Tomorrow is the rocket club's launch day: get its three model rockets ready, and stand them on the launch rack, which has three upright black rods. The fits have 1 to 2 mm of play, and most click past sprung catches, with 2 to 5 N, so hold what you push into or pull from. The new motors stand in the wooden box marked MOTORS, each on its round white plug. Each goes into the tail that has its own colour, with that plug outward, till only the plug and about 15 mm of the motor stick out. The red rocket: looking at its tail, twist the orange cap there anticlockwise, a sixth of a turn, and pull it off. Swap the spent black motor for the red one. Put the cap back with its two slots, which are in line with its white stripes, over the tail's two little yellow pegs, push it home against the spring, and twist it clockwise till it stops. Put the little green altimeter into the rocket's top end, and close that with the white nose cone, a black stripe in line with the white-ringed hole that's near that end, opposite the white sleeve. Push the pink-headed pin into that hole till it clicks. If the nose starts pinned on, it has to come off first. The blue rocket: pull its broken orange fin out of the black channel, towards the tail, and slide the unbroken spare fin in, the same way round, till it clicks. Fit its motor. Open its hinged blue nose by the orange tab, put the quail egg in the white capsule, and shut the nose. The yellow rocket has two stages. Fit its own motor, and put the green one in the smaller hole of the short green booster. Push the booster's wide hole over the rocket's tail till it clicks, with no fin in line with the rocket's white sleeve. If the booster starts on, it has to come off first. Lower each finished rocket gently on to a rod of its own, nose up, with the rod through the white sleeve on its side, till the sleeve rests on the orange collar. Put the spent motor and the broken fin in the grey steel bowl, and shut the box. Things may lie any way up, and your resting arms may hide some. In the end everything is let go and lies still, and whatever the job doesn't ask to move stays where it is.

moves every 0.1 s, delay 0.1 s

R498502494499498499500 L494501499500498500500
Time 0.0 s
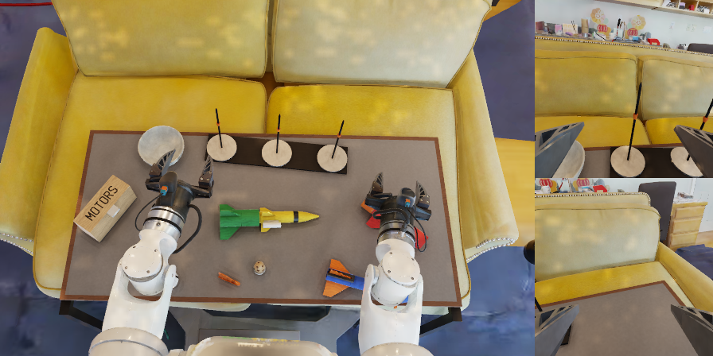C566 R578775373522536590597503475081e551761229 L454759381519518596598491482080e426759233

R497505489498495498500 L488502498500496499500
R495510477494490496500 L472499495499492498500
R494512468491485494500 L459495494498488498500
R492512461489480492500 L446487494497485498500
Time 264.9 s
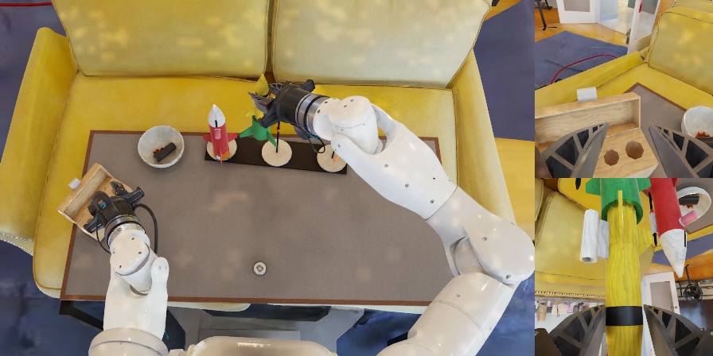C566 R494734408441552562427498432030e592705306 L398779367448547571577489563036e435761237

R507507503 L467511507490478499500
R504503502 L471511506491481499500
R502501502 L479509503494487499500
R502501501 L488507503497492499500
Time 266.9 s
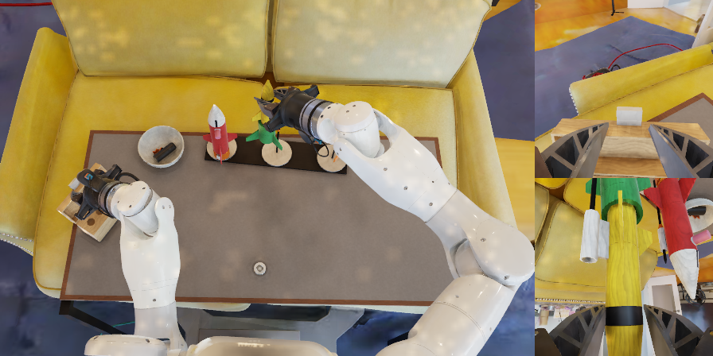C566 R496741409442553562427499432030e592706305 L383784370428556541550501587036e446765265

R499505499
R499505500
R499507500
R500507499
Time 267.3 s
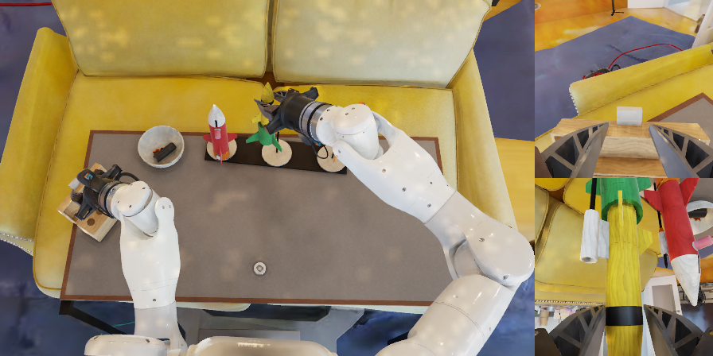C566 R496743409442553562427499432030e592707305 L383784370428556541550501587036e446765265

R500506499
R499506500
R499507500
R499507499
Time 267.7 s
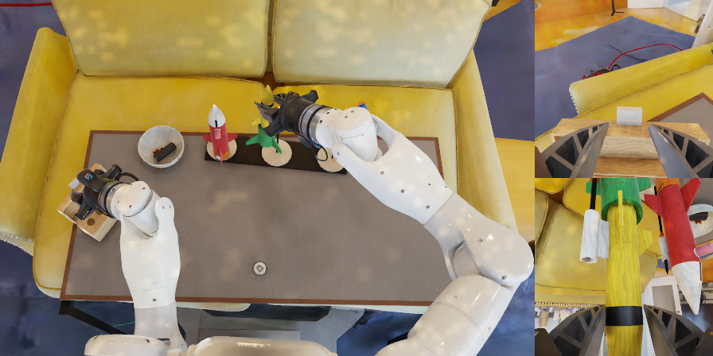C566 R496746409442553562427499432030e592708304 L383784370428556541550501587036e446765265

R500507499
R500507500
R500508500
R499507500
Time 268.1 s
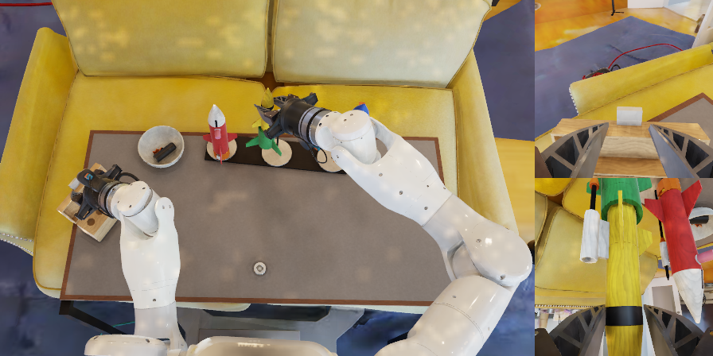C566 R496749409442553562427499432030e592709304 L383784370428556541550501587036e446765265

R499507499
R499507499
R499507500
R499507500
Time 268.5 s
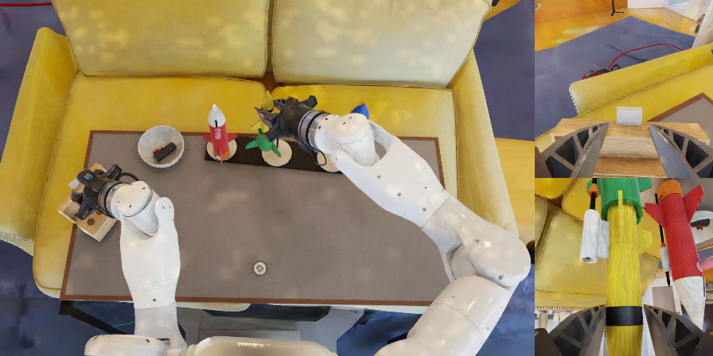C566 R496751409442553562427499432030e592710304 L383784370428556541550501587036e446765265

R499507499
R500507499
R499507500
R499507500
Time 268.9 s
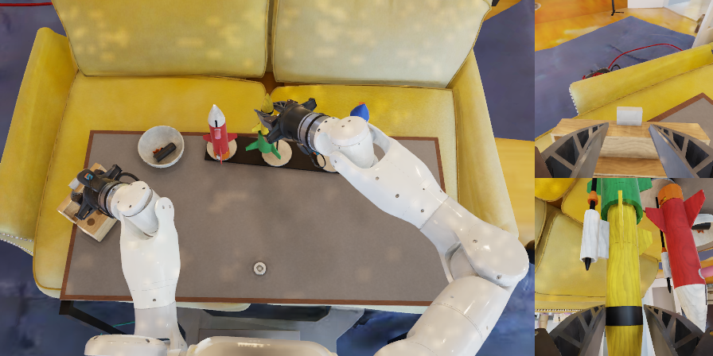C566 R496754409442553562427499432030e591711304 L383784370428556541550501587036e446765265

R499506499
R500506499
R499506500
R499506500
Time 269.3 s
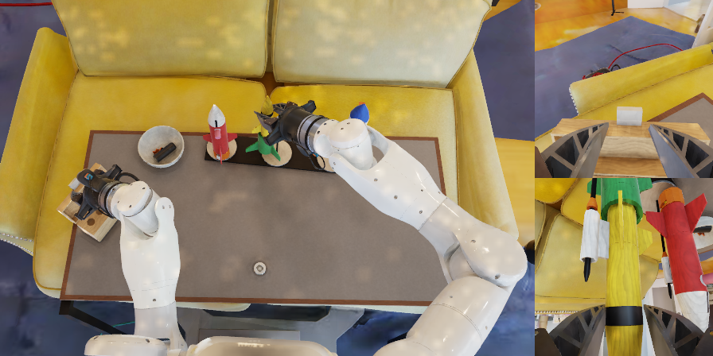C566 R496756409442553562427499432030e591711304 L383784370428556541550501587036e446765265

R499505499
R500503499
R500502499
R499502499
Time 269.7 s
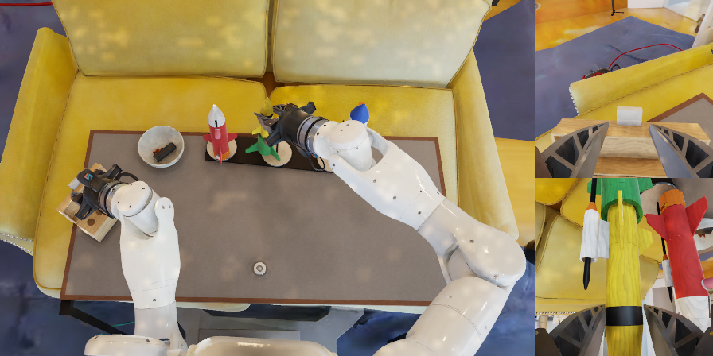C566 R496757409442553562427499432030e591712304 L383784370428556541550501587036e446765265

R499502499
R500502499
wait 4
R500500500
hold
R500499500
hold
hold
L497502502
L494504504
L492504505
L492504505
L493504505
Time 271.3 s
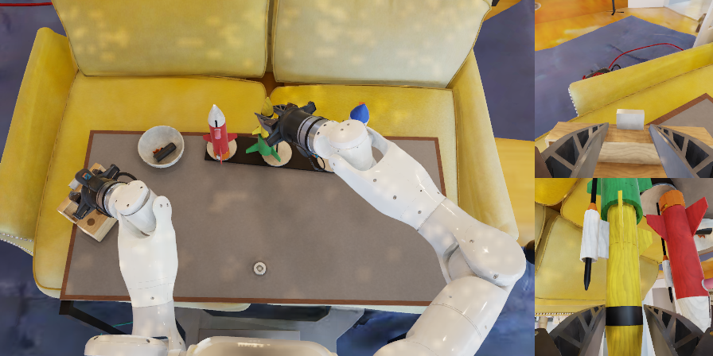C566 R496757409442554561427498432030e591712304 L381786371428556541550501587036e444765266

L494503505
L496501504
L496502504
L495502504
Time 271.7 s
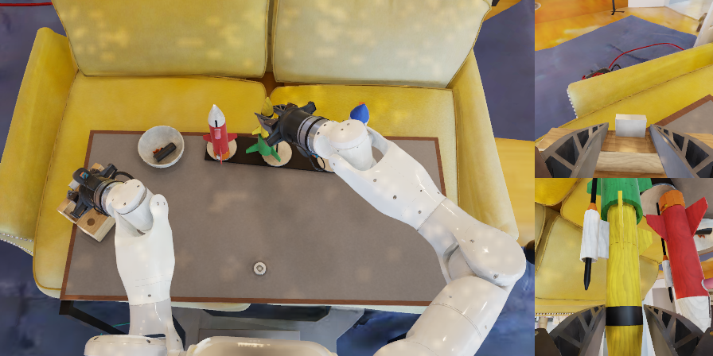C566 R496757409442554561427498432030e591712304 L379787372428556541550501587036e443765267

L495502504
L497500503500501500495
L499499502500501500495
L499499501501501500495
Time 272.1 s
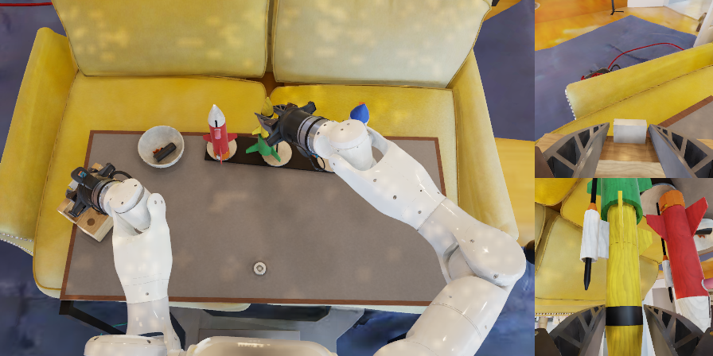C566 R496757409442554561427498432030e591712304 L377788373428556541550501587033e442765268

L500499501501500500495
L499499500500500500495
L500499501500500500495
L500499501500500500495
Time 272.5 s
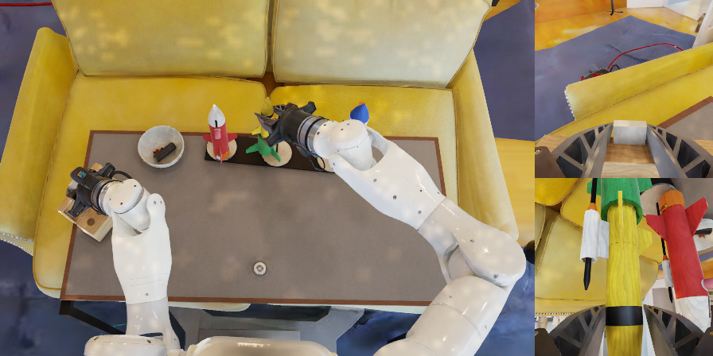C566 R496757409442554561427498432030e591712304 L377788373428556541550501586026e442765267

L500499501500500500495
L500499500500500500495
L500499500500500500495
L500499500500500500508
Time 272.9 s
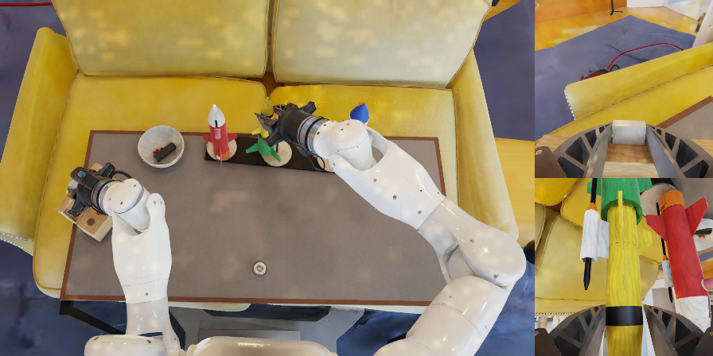C566 R496757409442554561427498432030e591712304 L377788374428556541550501586026e442765267

hold
hold
hold
L504496498
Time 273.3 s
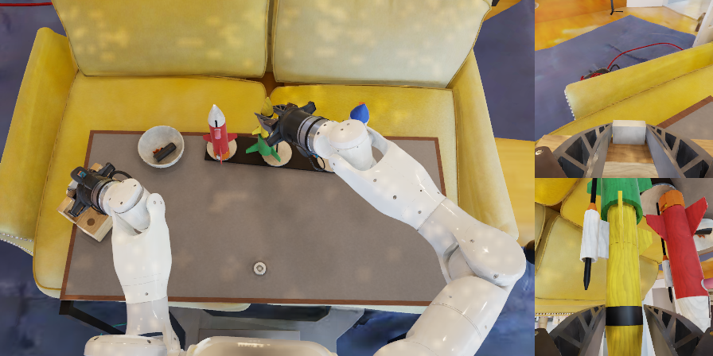C566 R496757409442554561427498432030e591712304 L377788374428556541550501586026e442765268

L508492496
L514491493501500501500
L518491490501500502500
L521494489
